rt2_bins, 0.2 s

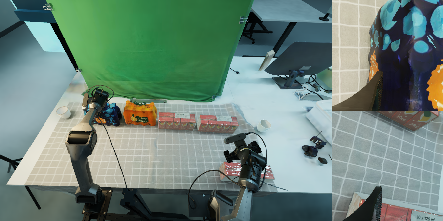R 215 -398 205, 54 -25 -80, 22 -88 42, 99. L 480 395 150, 30 41 -86, 94 1 34, 99. Camera -103 -32 890, 62 0 -78, 4 -100 3

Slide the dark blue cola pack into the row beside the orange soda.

0 128 128 128 128 128 128 0 128 128 128 128 128 128 0
